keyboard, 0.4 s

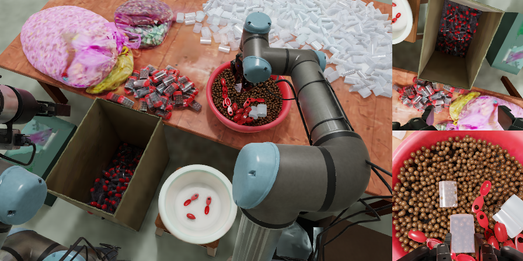R 188 863 611, 0 100 0, 52 0 -85, 35. L -358 607 350, 3 89 45, -100 1 7, 88. Camera 1014, 2 90 44, 100 -2 0

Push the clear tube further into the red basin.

R> d1 s1 x35
